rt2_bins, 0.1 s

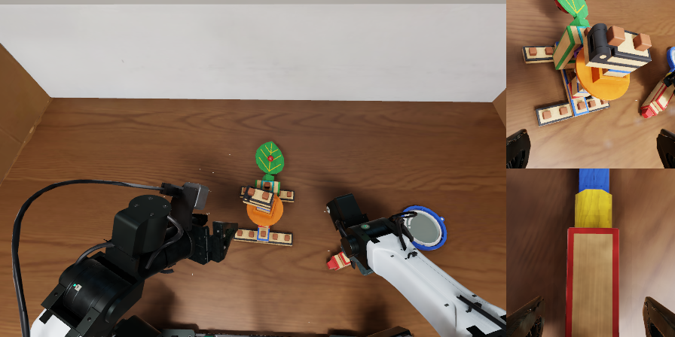R 228 -265 52, 20 -45 -87, -93 -38 -2, 60. L 223 89 226, 55 -55 -63, -34 -83 44, 79. Camera 54 4 754, 49 3 -87, 3 -100 -2

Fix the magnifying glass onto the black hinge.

0 129 127 126 128 128 128 87 128 129 128 128 128 128 30
